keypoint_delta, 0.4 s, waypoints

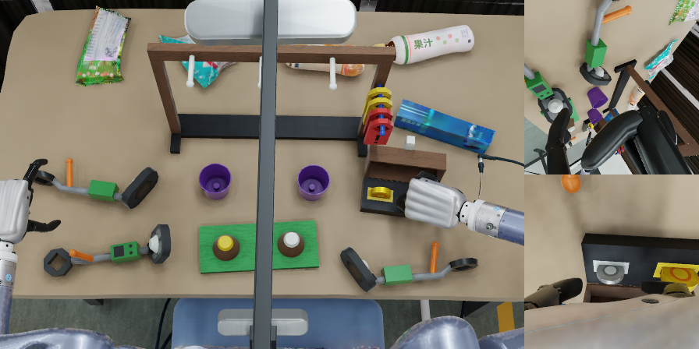R 319 1212 442, 10 92 37, -99 6 11, 59, tips -14 82 141, -25 127 153, -27 73 96, -43 81 86, -57 79 69. L -384 1099 408, 64 59 49, -15 -53 83, 99, tips 29 60 145, 40 150 147, 37 72 86, 53 78 76, 67 77 62. Camera 1278, 0 93 38, 100 0 0

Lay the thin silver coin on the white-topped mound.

R503501501492504496501500499
